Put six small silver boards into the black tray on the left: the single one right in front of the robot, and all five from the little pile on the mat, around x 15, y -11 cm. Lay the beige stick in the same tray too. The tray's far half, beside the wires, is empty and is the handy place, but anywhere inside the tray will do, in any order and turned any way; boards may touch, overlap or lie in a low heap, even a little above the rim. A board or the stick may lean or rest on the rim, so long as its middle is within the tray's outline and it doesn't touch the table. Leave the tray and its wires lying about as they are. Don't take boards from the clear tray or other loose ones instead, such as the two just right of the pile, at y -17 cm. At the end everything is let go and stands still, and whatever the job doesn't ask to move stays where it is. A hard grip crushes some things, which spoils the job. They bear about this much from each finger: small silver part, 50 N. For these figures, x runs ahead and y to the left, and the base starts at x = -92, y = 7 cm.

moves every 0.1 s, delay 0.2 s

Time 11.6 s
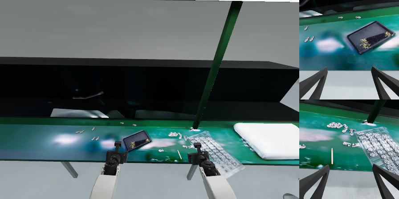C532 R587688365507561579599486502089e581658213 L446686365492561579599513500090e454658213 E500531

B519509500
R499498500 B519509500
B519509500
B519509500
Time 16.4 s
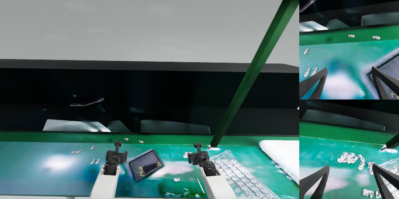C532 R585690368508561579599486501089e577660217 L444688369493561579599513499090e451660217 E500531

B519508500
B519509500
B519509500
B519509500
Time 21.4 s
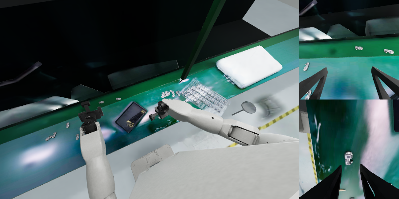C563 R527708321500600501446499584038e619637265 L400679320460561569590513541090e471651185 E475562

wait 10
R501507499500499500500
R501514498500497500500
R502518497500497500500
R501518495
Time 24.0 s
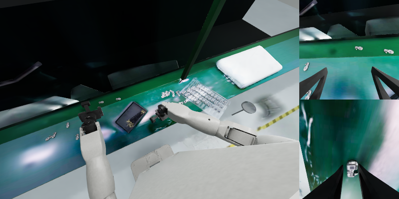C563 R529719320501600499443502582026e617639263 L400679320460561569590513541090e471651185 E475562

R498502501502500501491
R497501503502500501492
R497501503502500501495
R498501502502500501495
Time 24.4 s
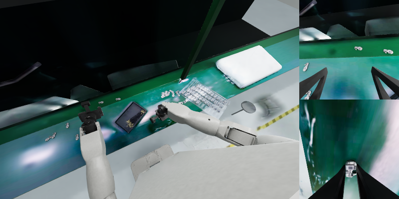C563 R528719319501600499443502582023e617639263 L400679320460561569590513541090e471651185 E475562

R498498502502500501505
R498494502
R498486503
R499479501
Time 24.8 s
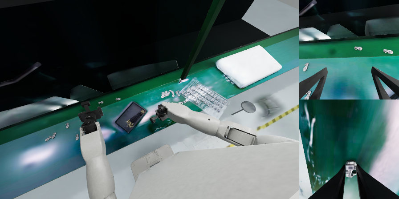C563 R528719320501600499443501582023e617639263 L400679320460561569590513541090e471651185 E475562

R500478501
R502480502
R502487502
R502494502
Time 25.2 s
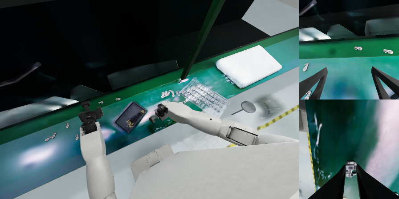C563 R527713319500600499442500582023e618638264 L400679320460561569590513541090e471651185 E475562

R501497501
R501498501
R501498501
R501498501
R501498501
R501498501
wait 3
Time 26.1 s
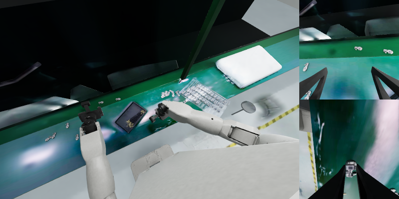C563 R527711319500600500443500582023e619637265 L400679320460561569590513541090e471651185 E475562

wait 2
R495493502500499500500
R490488503
R476485509500496501500
R465485511500494501500
R450487516501492501500
R442489519501491501500
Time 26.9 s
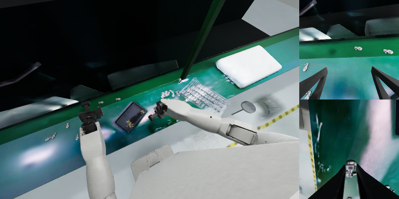C563 R523708321501600500440501580023e615638268 L400679320460561569590513541090e471651185 E475562

R434492522500490502500e445500534
R431493524500490502500e441496535
R429498526500489501500e434494532
R426501528501489501500e427493527
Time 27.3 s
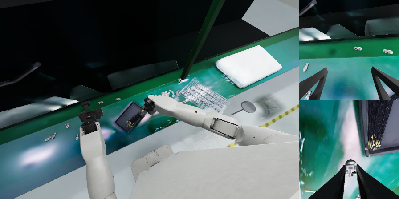C563 R503706327501600500431501572023e597639278 L400679320460561569590513541090e471651185 E475562

R429506524501490502500e429491521
R435511517500491502500
R455516511499495501500
R470521505
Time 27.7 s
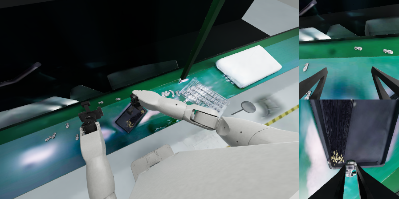C563 R478708337500600501421499562023e574637287 L400679320460561569590513541090e471651185 E475562

R487520501
R494515498
R497506498500499500514
R498502497500499500507
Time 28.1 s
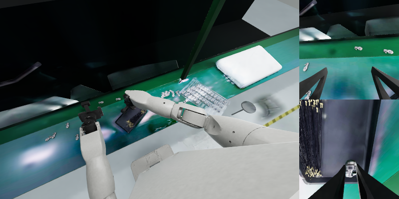C563 R468716340500600501420500560023e560635288 L400679320460561569590513541090e471651185 E475562

R499500497
R499500498
R499500498
R498499498
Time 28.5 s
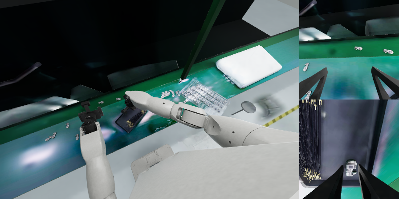C563 R468718340501600500420500560030e559635288 L400679320460561569590513541090e471651185 E475562

R498498499
hold
hold
hold
hold
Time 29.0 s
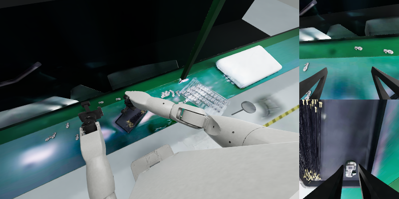C563 R468718340500600500419500559030e559635288 L400679320460561569590513541090e471651185 E475562

R502492501
R505485502
R514479507500501500500
R526478513500503500500
R541481521500507500500
R551484525500509499500
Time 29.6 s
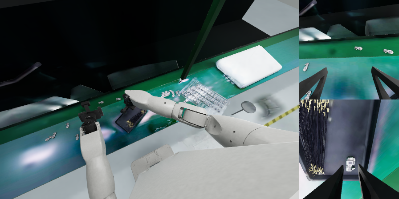C563 R469711340499600500419499558030e563635289 L400679320460561569590513541090e471651185 E475562

R560489526500510499529
R562491527500510499529
R565494528500510499518
R564496528499510499500
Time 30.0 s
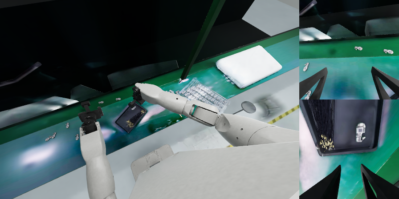C563 R487705350499600501426499567048e578635291 L400679320460561569590513541090e471651185 E475562

R563498527499510499500
R563500527500511499500e540488504
R562503526500510500500e538487503
R564503529500510499500
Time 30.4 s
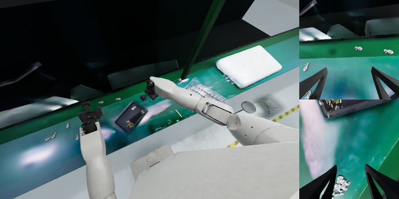C563 R510704361499600500436500577058e593632292 L400679320460561569590513541090e471651185 E475562

R558505526500510499500
R551507522500509499500
R541510516499506499500
R532511512499504500500
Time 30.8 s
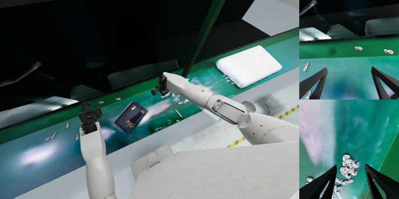C563 R533705372500600501447499585058e605629293 L400679320460561569590513541090e471651185 E475562

R519509507
R512509503
R505504501
hold
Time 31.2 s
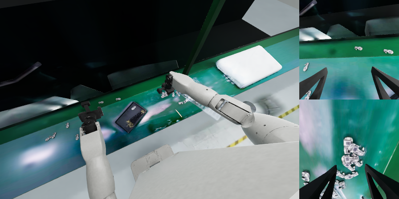C563 R544710377500600501451499587058e608628293 L400679320460561569590513541090e471651185 E475562

hold
hold
R500498500
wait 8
R499504500500497499500
R499510500500494499500
R498513501501494500500
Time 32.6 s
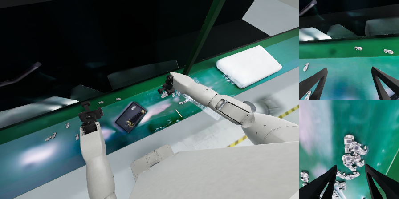C563 R545711377500600500451500587058e608628293 L400679320460561569590513541090e471651185 E475562

R498513500500496500500
R500509501
R500506501
R499503502
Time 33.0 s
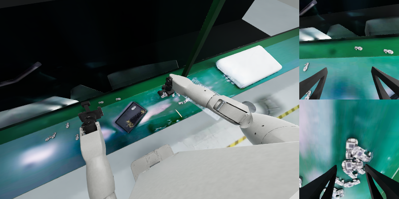C563 R545717376500600500446500584058e606629293 L400679320460561569590513541090e471651185 E475562

R499503501
R499503501
R499503501
R500502501501499500495
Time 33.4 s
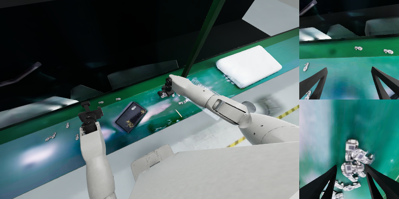C563 R545718376500600499446501584058e605629293 L400679320460561569590513541090e471651185 E475562

R499502501502499500495
R499501500501499499490
R500500499500500499490
R500500499500500499490
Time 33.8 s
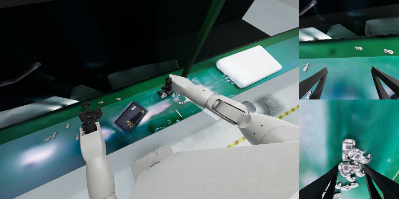C563 R544718378499600501445499584052e605629293 L400679320460561569590513541090e471651185 E475562

R500500499500500500491
R500500499500500500495
R500500499500500500495
R501497499500500500495
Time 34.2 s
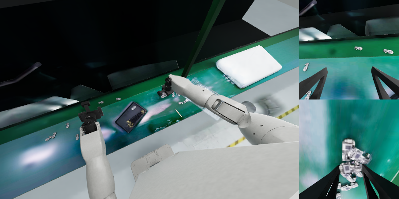C563 R544718378500600501445499583045e604629293 L400679320460561569590513541090e471651185 E475562

R500494499500500500505
R501487499
R501480500
R501477503
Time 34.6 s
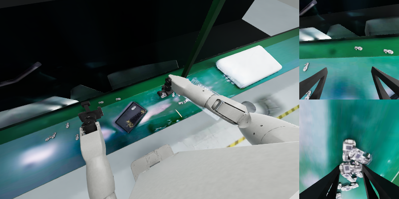C563 R544718377500600501445499583045e605629293 L400679320460561569590513541090e471651185 E475562

R503477505
R503484504
R502492503
R501497501
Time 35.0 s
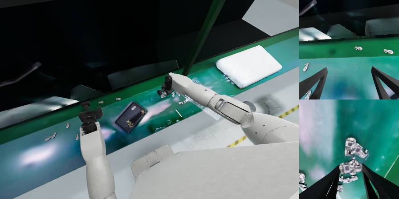C563 R543712376500600501444500583045e608628294 L400679320460561569590513541090e471651185 E475562

R501497501
R501496502
R501496502
R501497502
R501497502
R500497501
R500498501
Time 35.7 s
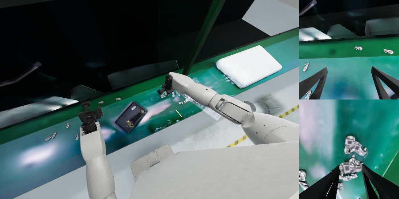C563 R544711377500600501445499583045e608627294 L400679320460561569590513541090e471651185 E475562

R500498501
R500498500
hold
R500498500
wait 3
R495494497
R489490495499499500500
R478488489500497500500
R469489484500495500500
R457490477500493500500
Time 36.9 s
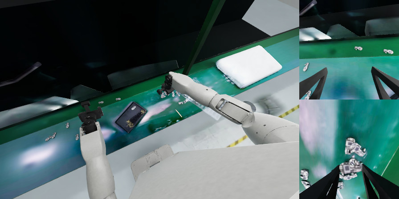C563 R541708375500600500444500583045e608628293 L400679320460561569590513541090e471651185 E475562

R447491472500493500500
R439492470500492501500
R436493469500491501500
R436495469500491501500
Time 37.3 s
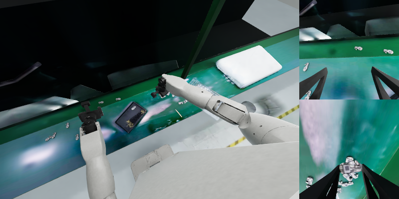C563 R527706366501600500438501578045e603629293 L400679320460561569590513541090e471651185 E475562

R435495468500491501500
R436498468500492501500
R436499469500492501500
R437503469500491501500
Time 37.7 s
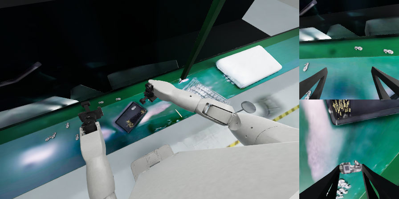C563 R503705353501600500429500570045e591633292 L400679320460561569590513541090e471651185 E475562

R438506469500491500500
R443510472500493500500e456499498
R448512475500494501500e458498497
R461514483500497501500
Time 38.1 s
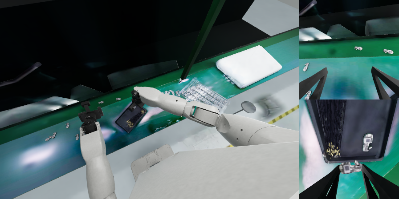C563 R480709340501600500422501562045e575635290 L400679320460561569590513541090e471651185 E475562

R472517488
R487516494
R494513497
R497506500501500499514
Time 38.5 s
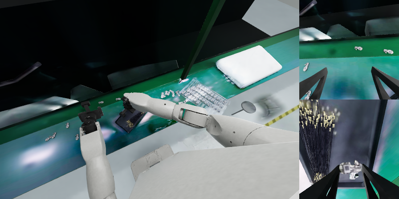C563 R466715333499600499419500559045e562636288 L400679320460561569590513541090e471651185 E475562

R499501500501500499507
hold
hold
hold
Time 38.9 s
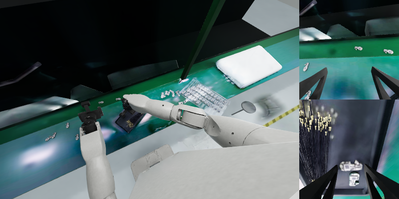C563 R465718333500600499420500559054e560636287 L400679320460561569590513541090e471651185 E475562

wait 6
R502491502
R505484503
R515478509500503501500
R529477517500507500500
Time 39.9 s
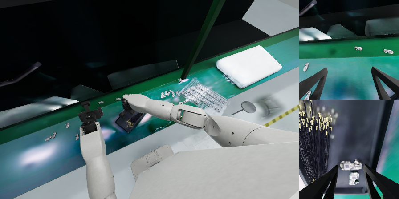C563 R465715332500600500419500559053e562636288 L400679320460561569590513541090e471651185 E475562

R546480526500516500500
R555484530500523500500
R564492529499526499506
R566496528499526499506
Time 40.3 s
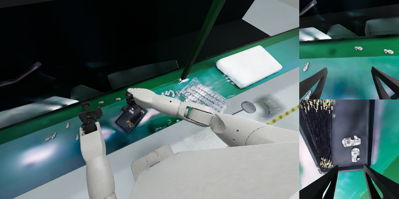C563 R475706341499600501429498571053e571635290 L400679320460561569590513541090e471651185 E475562

R566497529499527499500
R565498529499527499500
R564500529499527499500
R564502529500526500500
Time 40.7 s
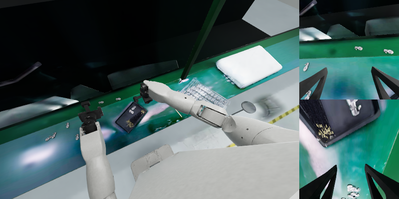C563 R500704354500600501461499592058e586635290 L400679320460561569590513541090e471651185 E475562

R563505529500526500500
R564507528499527499500
R559509526499525499500
R553510523499523500500
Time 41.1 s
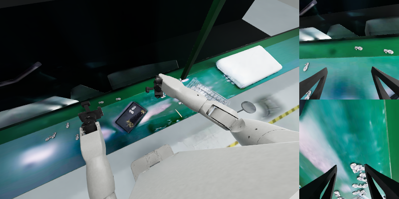C563 R525704368499600501499499600058e597635288 L400679320460561569590513541090e471651185 E475562

R542512517499517500500e497504491
R534513513499511500500e492505491
R517514504499505500500
R504514497
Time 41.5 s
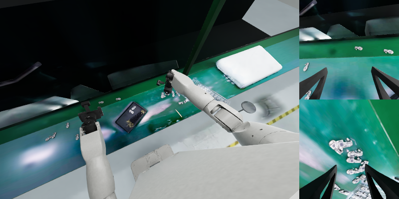C563 R547706379501600502529498596058e600635286 L400679320460561569590513541090e471651185 E475562

R501508497
R500502499
Re496501497
hold
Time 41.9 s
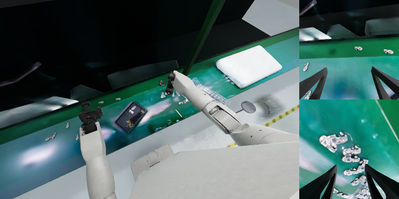C563 R549711380501600501531499595058e598636284 L400679320460561569590513541090e471651185 E475562

hold
R500500498
hold
hold
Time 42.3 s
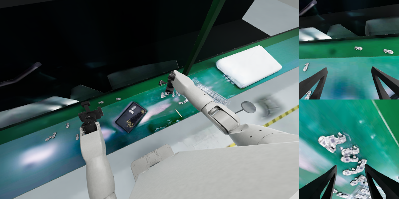C563 R549710380500600501531499595058e597637284 L400679320460561569590513541090e471651185 E475562

hold
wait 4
R499504500500497500500
R498510500500495501500
R498513501500495500500
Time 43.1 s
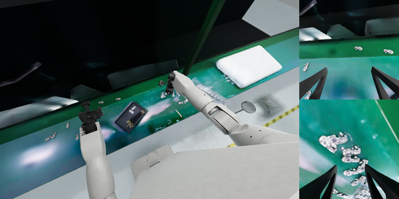C563 R549711380500600501530499595058e597637284 L400679320460561569590513541090e471651185 E475562

R497512501499497500500
R497509501e486502498
R497504503e486503496
R496503501
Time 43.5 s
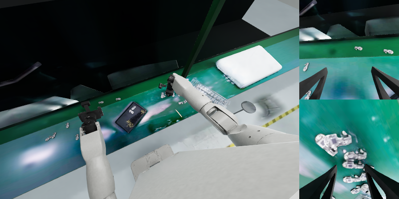C563 R550718379501600499525501597058e595637284 L400679320460561569590513541090e471651185 E475562

R496504499
R499503501
R500503501
R500502502501500500495
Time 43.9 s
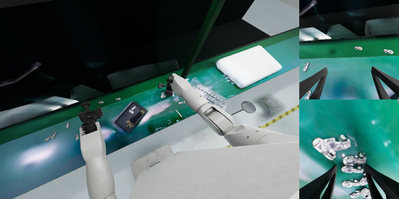C563 R549719379500600499525501597058e591638283 L400679320460561569590513541090e471651185 E475562

R499501503502499500495
R499501503502499500490e495501497
R499501501502499500490e495501497
R499501500502500499490
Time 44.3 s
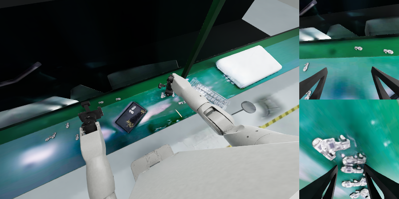C563 R549719379499600498525502597053e590638283 L400679320460561569590513541090e471651185 E475562

R500500502502500499491
R501500502502500499492
R501500503502500499495
R500500503502500499495
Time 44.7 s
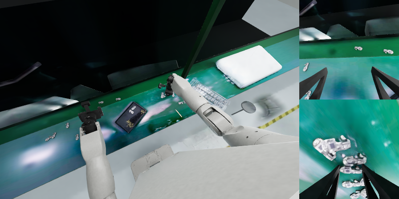C563 R549719379499600498525502597045e590639283 L400679320460561569590513541090e471651185 E475562

R500496502502500499505
R501491503
R501485502
R500479501
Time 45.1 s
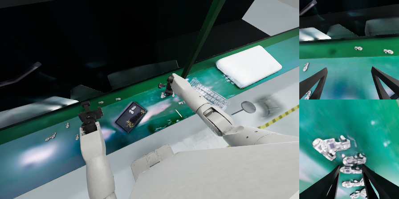C563 R549719379500600500525500597045e590639283 L400679320460561569590513541090e471651185 E475562

R502477502
R503478502
R502486501e500500497
R501494500e496501497
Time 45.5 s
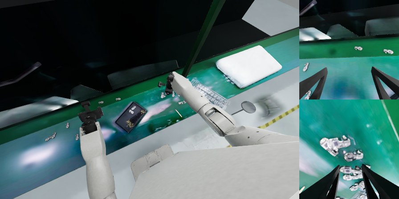C563 R548712380500600501524500597045e592639282 L400679320460561569590513541090e471651185 E475562

R498498498
R496499496
R498498498
R499497499
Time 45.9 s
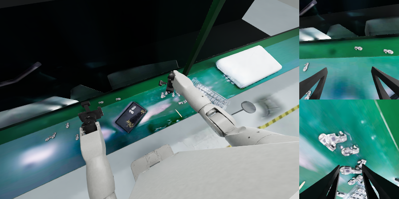C563 R550710380501600502525498597045e592639282 L400679320460561569590513541090e471651185 E475562

R499497500
R500498500
hold
hold
R500498500
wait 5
R494494497500498500500
R490490494
R479488488500492500500
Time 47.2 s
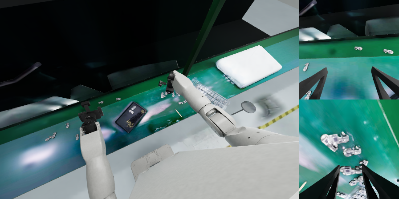C563 R549710379500600500524500597045e592639281 L400679320460561569590513541090e471651185 E475562

R474490484500488500500
R462491477500483500500e493503492
R457492474501481500500e491503493
R445494468500478501500
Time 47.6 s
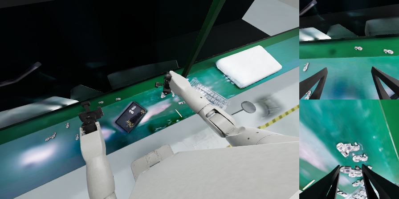C563 R539706374501600500509500600045e592640280 L400679320460561569590513541090e471651185 E475562

R442495464499477501500
R443494468500477500500
R443493471501477500500
R441493472501477501500e483496509
